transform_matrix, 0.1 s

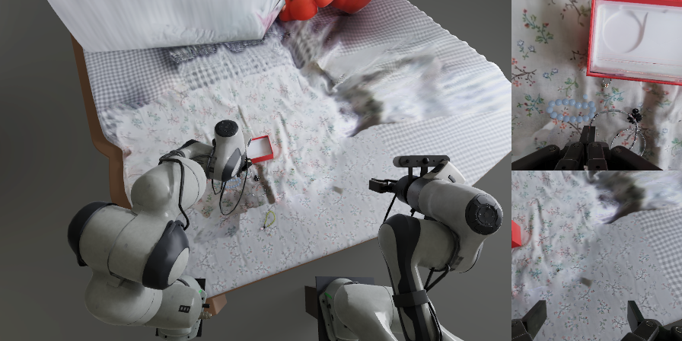R 346 -352 393, 47 0 -88, 4 -100 2, 88. L 460 111 105, -4 -7 -100, 35 -94 5, 3. Camera 75 49 1190, 35 -1 -94, 2 -100 2
right matrix: 0.884 0.037 0.467 0.346 0.040 -0.999 0.003 -0.352 0.466 0.017 -0.884 0.393; gripper: 0.088
left matrix: 0.936 0.350 -0.042 0.460 0.347 -0.935 -0.066 0.111 -0.062 0.047 -0.997 0.105; gripper: 0.003

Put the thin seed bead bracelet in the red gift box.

left matrix: 0.929 0.368 -0.041 0.453 0.363 -0.928 -0.084 0.110 -0.068 0.063 -0.996 0.123; gripper: 0.000
